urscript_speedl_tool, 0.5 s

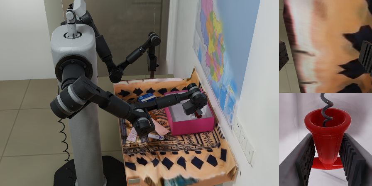R 348 1237 1594, 23 90 37, -86 37 -34, 26. L 81 1209 2020, -1 100 0, 15 0 -99, 80. Camera 1310, 0 56 83, 100 0 0

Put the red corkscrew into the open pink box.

speedl(in_tool([0.012, 0.023, 0.046, -0.01, 0.00, 0.02]), a=5) # right
rq_move(122) # right
speedl(in_tool([0.000, 0.000, 0.000, 0.00, 0.00, 0.00]), a=5) # left
rq_move(0) # left
